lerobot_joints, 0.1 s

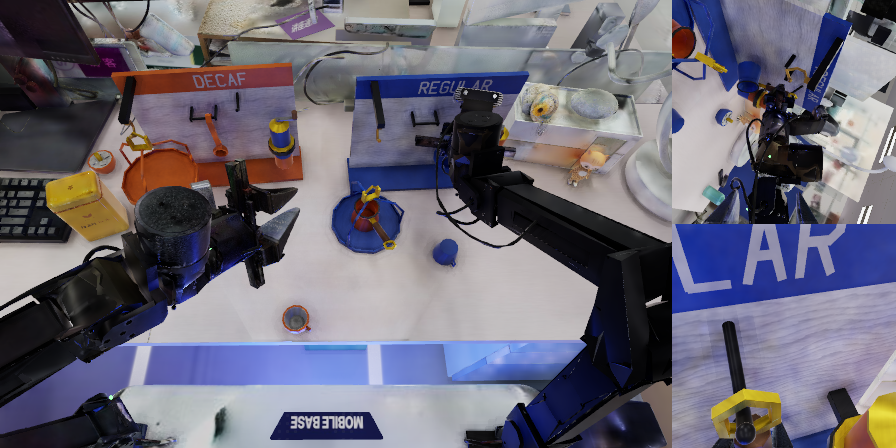R joints 13 103 65 13 23 8, 514 -248 159, 89 -19 -41, -19 -98 5, 13. L joints -47 62 52 -10 -8 -112, 272 45 278, 72 -60 -36, 50 8 86, 28. Camera 0 -5 716, 48 -2 -88, 1 -100 2
{"right_j1.pos": 13.1, "right_j2.pos": 102.8, "right_j3.pos": 64.9, "right_j4.pos": 13.3, "right_j5.pos": 23.0, "right_j6.pos": 7.9, "right_grip.pos": 15, "left_j1.pos": -46.9, "left_j2.pos": 61.8, "left_j3.pos": 52.1, "left_j4.pos": -9.5, "left_j5.pos": -8.0, "left_j6.pos": -112.5, "left_grip.pos": 32}

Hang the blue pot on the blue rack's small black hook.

{"right_j1.pos": 13.0, "right_j2.pos": 103.6, "right_j3.pos": 65.2, "right_j4.pos": 14.4, "right_j5.pos": 22.2, "right_j6.pos": 7.8, "right_grip.pos": 0, "left_j1.pos": -46.9, "left_j2.pos": 62.1, "left_j3.pos": 52.0, "left_j4.pos": -9.6, "left_j5.pos": -8.3, "left_j6.pos": -112.3, "left_grip.pos": 33}
